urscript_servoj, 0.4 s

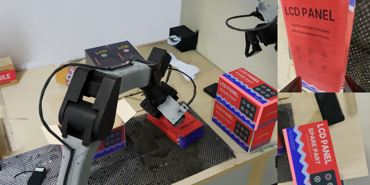R joints -13 77 97 -83 -5 -10, 277 -359 309, 46 -2 -89, -3 -100 1, 98. L joints -47 120 98 -39 8 112, 335 -88 113, 23 -46 -86, -26 82 -51, 43. Camera -398 276 779, 76 -28 -59, -35 -94 0
servoj([-0.2312, 1.3450, 1.6991, -1.4483, -0.0875, -0.1777]) # right
rq_move(0) # right
servoj([-0.8278, 2.0877, 1.7102, -0.6723, 0.1408, 1.9528]) # left
rq_move(142) # left

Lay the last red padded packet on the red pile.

servoj([-0.8063, 1.9289, 1.8901, -0.9214, 0.1515, 1.9354]) # left
rq_move(74) # left
